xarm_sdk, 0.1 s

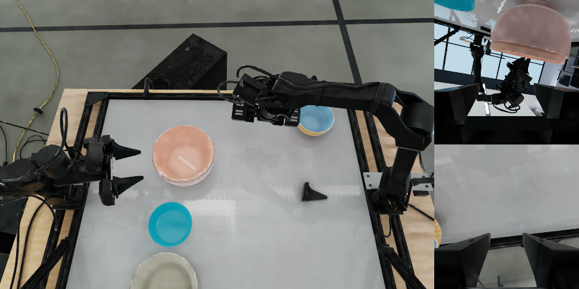R 228 -106 106, 38 6 -92, 7 99 9, 41. L 45 227 162, 23 -95 -20, 94 27 -23, 80. Camera -227 2 838, 44 3 -90, 2 -100 -2
right.set_servo_cartesian([228.1, -105.8, 105.8, 174.1, 21.8, 173.8])
right.set_gripper_position(432)
left.set_servo_cartesian([45.3, 227.2, 162.5, -131.0, 72.4, 153.7])
left.set_gripper_position(850)

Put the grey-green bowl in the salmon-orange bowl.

right.set_servo_cartesian([253.6, -170.9, 94.0, 181.5, 29.2, 174.0])
right.set_gripper_position(446)
left.set_servo_cartesian([45.3, 227.2, 162.2, -131.1, 72.4, 153.7])
